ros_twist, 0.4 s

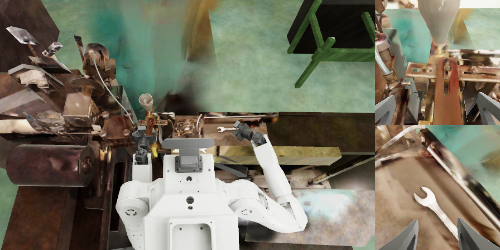R 493 -294 118, 61 53 -59, 76 -61 23, 43. L 442 259 192, 92 5 -39, 6 -100 0, 89. Camera -135 2 1397, 46 0 -89, 0 -100 0

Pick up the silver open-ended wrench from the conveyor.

right_twist: {linear: {x: 0.056, y: -0.064, z: -0.069}, angular: {x: -0.04, y: 0.22, z: 0.67}}
right_gripper: {position: 0.044}
left_twist: {linear: {x: 0.000, y: 0.000, z: 0.000}, angular: {x: 0.00, y: 0.00, z: 0.00}}
left_gripper: {position: 0.089}
